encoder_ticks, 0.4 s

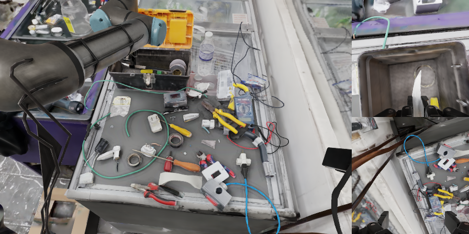R joints 77 -125 111 -104 -83 -12, 378 -223 427, 48 1 -88, -1 100 1, 88. L joints 90 -50 70 -108 -86 75, 735 451 98, -2 7 -100, 97 26 0, 15. Camera 145 -6 768, 51 22 -83, 40 -92 0
2922,628,3310,863,1102,1913,88,3069,1476,2845,815,1069,2899,15

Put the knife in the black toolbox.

2922,628,3310,863,1102,1913,88,3069,1499,2872,766,1069,2899,0
